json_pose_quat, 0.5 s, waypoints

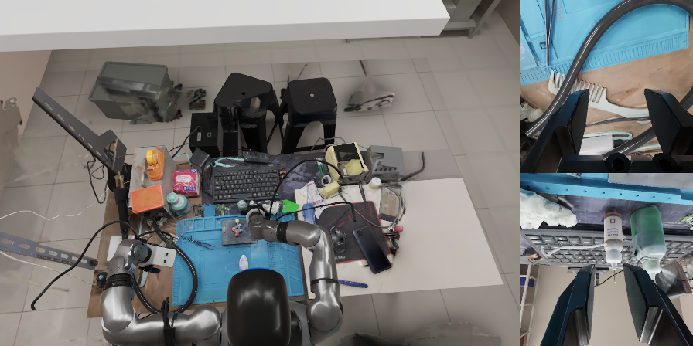R 374 8 77, 67 5 -74, -8 100 -1, 23. L 198 314 122, -4 -16 -99, -98 21 1, 47. Camera 34 -2 1045, 44 -2 -90, -7 -100 -2
{"right": {"position": [0.374, 0.008, 0.077], "rotation": [0.359, -0.037, 0.932, 0.010], "gripper": 0.023}, "left": {"position": [0.198, 0.314, 0.122], "rotation": [0.069, 0.626, -0.775, 0.049], "gripper": 0.047}}

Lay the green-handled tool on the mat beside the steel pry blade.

{"right": {"position": [0.330, -0.039, 0.083], "rotation": [0.150, 0.086, 0.985, 0.001], "gripper": 0.020}}
